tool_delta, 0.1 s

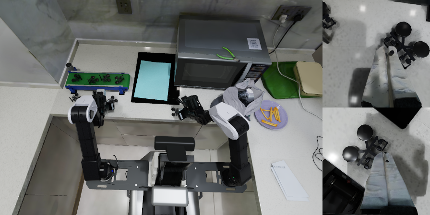R 135 930 466, -35 77 54, 85 1 53, 4. L -310 935 521, -3 63 77, 100 -3 6, 4. Camera 970, 2 89 46, 100 -2 0

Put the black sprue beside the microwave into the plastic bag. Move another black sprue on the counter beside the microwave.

R500500500500500500496 L500500500500500500496
